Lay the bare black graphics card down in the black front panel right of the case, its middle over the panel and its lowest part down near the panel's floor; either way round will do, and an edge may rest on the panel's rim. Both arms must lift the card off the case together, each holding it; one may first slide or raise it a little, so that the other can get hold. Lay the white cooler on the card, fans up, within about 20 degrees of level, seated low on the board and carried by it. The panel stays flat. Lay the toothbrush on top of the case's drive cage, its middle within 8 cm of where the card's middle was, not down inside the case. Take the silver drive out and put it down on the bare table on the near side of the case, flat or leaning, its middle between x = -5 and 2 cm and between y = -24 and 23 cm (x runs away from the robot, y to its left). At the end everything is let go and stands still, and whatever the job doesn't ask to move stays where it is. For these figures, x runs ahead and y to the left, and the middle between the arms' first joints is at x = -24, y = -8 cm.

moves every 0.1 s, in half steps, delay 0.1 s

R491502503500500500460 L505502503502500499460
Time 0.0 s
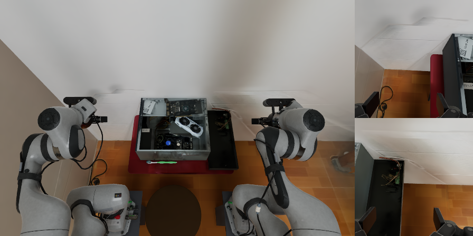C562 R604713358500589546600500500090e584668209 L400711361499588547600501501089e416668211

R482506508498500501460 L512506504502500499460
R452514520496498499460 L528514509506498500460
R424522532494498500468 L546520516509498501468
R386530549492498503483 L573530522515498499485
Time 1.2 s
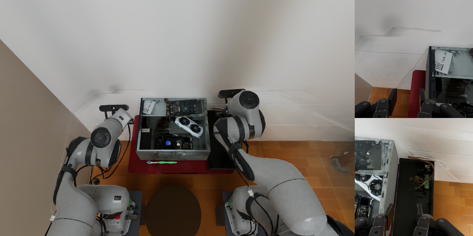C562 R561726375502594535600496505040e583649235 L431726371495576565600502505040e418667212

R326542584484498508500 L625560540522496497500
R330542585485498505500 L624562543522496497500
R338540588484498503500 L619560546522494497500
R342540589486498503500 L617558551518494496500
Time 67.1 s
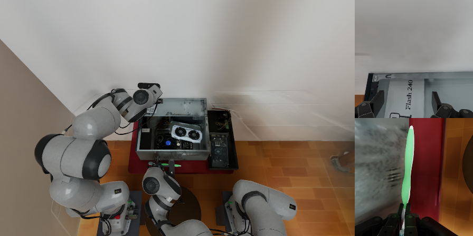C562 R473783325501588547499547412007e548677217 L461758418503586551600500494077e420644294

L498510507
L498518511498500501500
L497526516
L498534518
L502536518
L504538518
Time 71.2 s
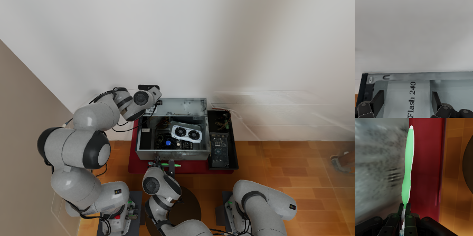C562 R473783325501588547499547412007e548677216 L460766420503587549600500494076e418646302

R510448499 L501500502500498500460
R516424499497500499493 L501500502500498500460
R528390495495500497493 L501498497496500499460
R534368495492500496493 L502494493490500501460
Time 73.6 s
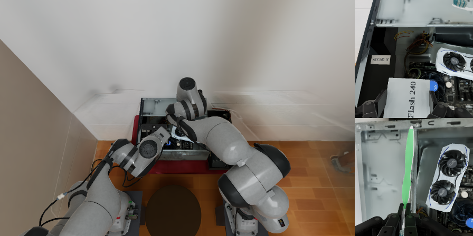C562 R508752398498598520499520402007e554650280 L472755350499588547600501499068e414657224

R479526577500502494494 L624488361505500496490
R483528563501502491494 L629482362507502496490
R483520544502500493494 L617494383505500496490
R484510533 L604510402
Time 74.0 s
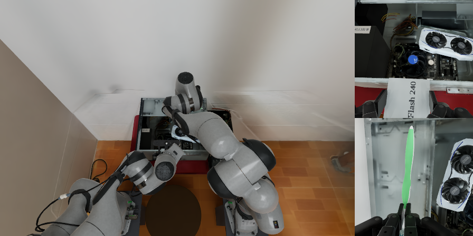C562 R507755406499598519498519402007e548654285 L487757330499588548600502499068e409661219

R486500526 L581546433
R487496523 L567578454e565476523
R489494523 L552610480496502495490e598460545
R488494521 L546632499494502494490
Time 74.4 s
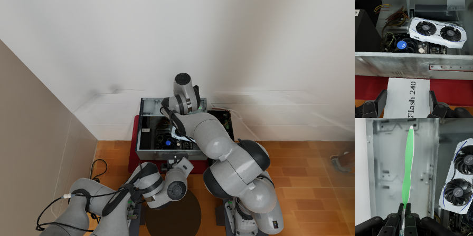C562 R506756407500598520499520402007e545656286 L496763320498585552600503500068e412663217

R490496520 L539644508491502492490
R492498515 L536648507487502492490
R494500508 L538632500487504492490
R497502503 L542612494488504489490
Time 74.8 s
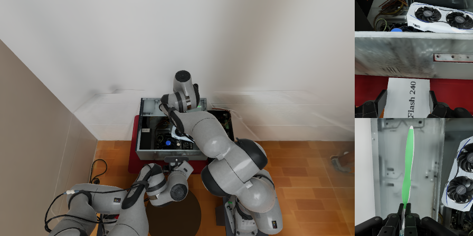C562 R505756409500598519499519402007e544658287 L495784324496584553600504501068e431660223

L547576488490506489490
L554548484492506490490
R503496497 L557518481494506489490
R501496497 L558502478496506489490
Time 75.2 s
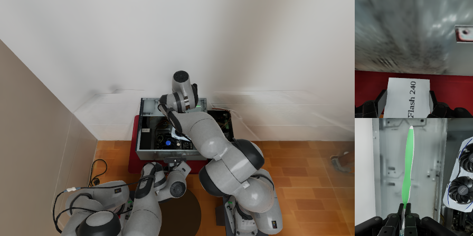C562 R504756410501598520500520402007e542659288 L494798326494586551600505502068e447660231

R501496497 L556492479496508487490
R501496497 L554490480496508489490
R501496497 L552490480496508489490
R501496496 L551490481496508489490
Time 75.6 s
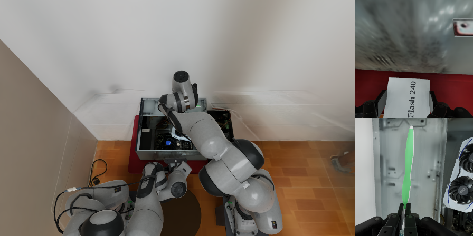C562 R504756410501598520499520402007e542659288 L495799325495586551600505502068e448660232

R501496496 L544492481494506489490
R501496496 L529494486496504493490
R498496494 L514496491496502495490
R498498494 L504498499
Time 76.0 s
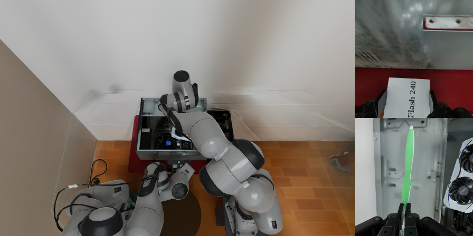C562 R505756410501598520499520402007e542659288 L501798323500587550600500499068e448659234

R498498494
R498500494 L494500502
R500502494 L493500504
R500502494 L493500504
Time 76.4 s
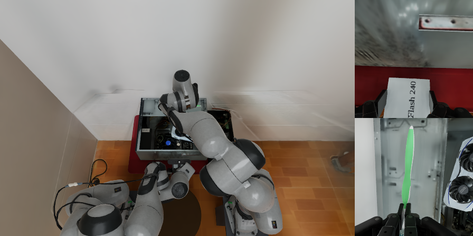C562 R504755410500598520499520402007e543658288 L502797323501587549600499499068e447658235

R500504494 L493500504
R501504496 L495500504
L497500503
hold
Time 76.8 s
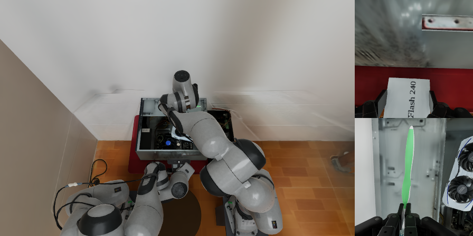C562 R504756409500598519499519402007e543658287 L501798323501587549600499499068e448658235

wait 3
R501506504 L499506509
R502514506 L501514515503498501490
R501526508 L499526523
R498538513 L500536532504496501490
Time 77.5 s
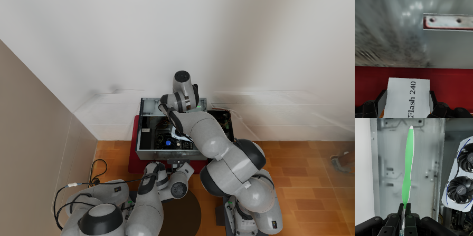C562 R505756409500598519499519402007e543658287 L501798323501587549600499499068e449658236

R498542518 L505536532504496501490
R499542523 L508532531504496501490
R503538527 L511526528504496501490
R503534528 L513522525506498500490
